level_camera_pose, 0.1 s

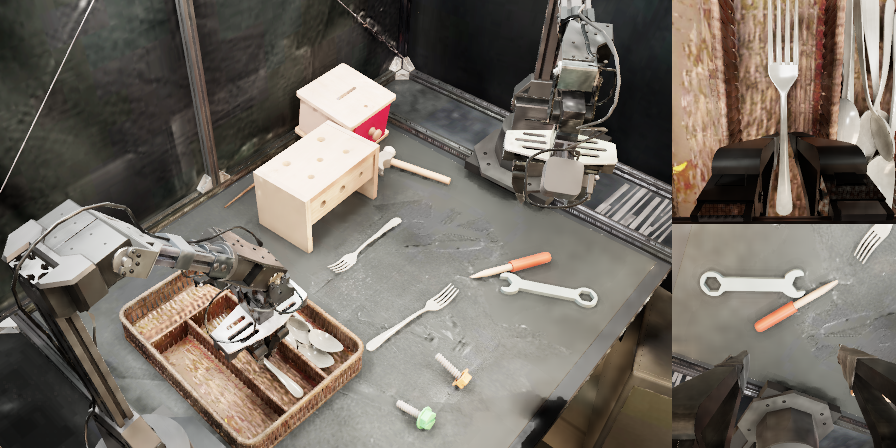R 310 694 776, 0 100 1, -98 0 21, 59. L -116 888 632, -10 99 10, 70 0 71, 7. Camera 917, 0 69 72, 100 0 0
R577674444500600501402500521059 L471722408490599510570500571007

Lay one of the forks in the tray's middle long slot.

R577673444500600501402500521059 L470723408489599509570501571000
